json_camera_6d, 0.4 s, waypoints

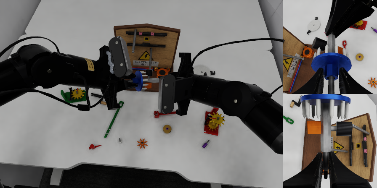R 59 -36 527, -52 -21 83, 1 -97 -23, 6. L -25 -32 499, 64 7 77, 17 96 -24, 18. Camera 702, 0 -50 -87
{"right": {"position": [0.059, -0.036, 0.527], "rotation": [-0.855, 0.108, -0.507, 0.015, -0.972, -0.233], "gripper": 0.006}, "left": {"position": [-0.025, -0.032, 0.499], "rotation": [0.749, -0.284, -0.598, 0.174, 0.956, -0.237], "gripper": 0.018}}

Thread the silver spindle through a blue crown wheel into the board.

{"right": {"position": [0.059, -0.035, 0.527], "rotation": [-0.856, 0.109, -0.505, 0.015, -0.972, -0.235], "gripper": 0.000}, "left": {"position": [-0.026, -0.032, 0.498], "rotation": [0.753, -0.283, -0.594, 0.164, 0.955, -0.247], "gripper": 0.032}}
